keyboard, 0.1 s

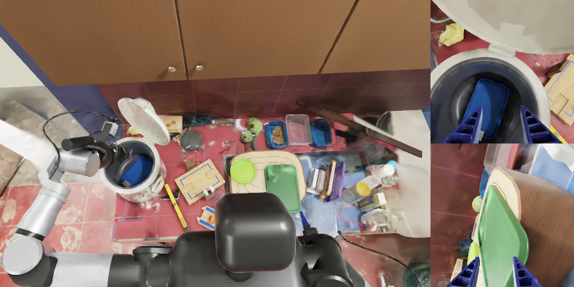R 365 1206 202, -9 26 96, 29 93 -23, 34. L -348 965 410, 22 82 53, 96 -9 -27, 39. Camera 1307, -1 91 41, 100 1 0

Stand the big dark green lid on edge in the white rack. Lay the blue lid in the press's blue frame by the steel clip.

R> a4 f3 s3 i1 e1 j2 x1 L> a5 f10 s10 k2 j1
